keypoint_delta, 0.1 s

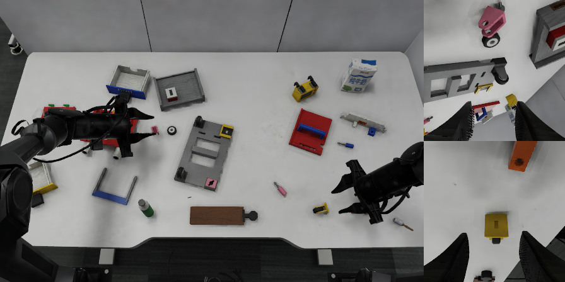R 310 780 211, -39 92 -8, 21 1 -98, 43. L -158 726 385, 67 65 35, -11 -38 92, 34. Camera 840, 0 90 43, 100 0 0

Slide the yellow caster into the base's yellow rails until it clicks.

R498504499499501503500500493 L500500500500498504501502496
